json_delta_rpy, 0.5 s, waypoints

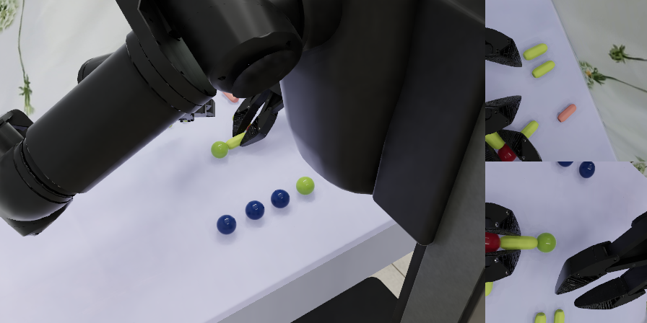R 340 1 19, -6 68 -73, 100 8 0, 18. L 411 73 67, 55 -35 -76, -53 -84 0, 41. Camera -402 466 823, 60 -38 -70, -53 -85 0

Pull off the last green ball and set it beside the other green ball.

{"right": {"position": {"x": -0.1, "y": -0.2, "z": 0.0}, "rotation": {"roll": 0.0, "pitch": -0.1, "yaw": 0.0}, "grip": 0.07}, "left": {"position": {"x": -77.7, "y": -12.0, "z": -2.0}, "rotation": {"roll": -1.6, "pitch": -2.8, "yaw": -27.6}, "grip": 0.57}}
